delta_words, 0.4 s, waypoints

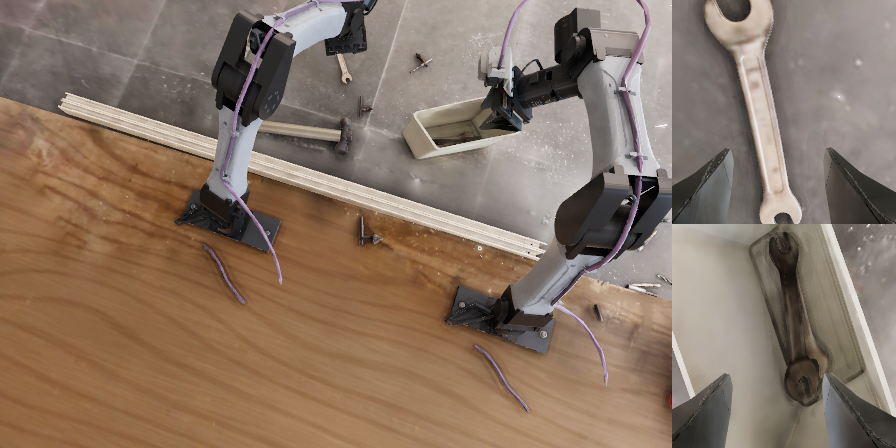R 291 761 381, -69 72 8, 13 2 99, 42. L 18 895 618, -4 87 50, 99 -2 11, 42. Camera 920, 0 98 21, 100 0 0

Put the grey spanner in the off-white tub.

R left 33 up 27 near 34 tipright 5 close 1 L left 14 down 30 away 1 tipnear 1 ccw 1 tipleft 2 close 1
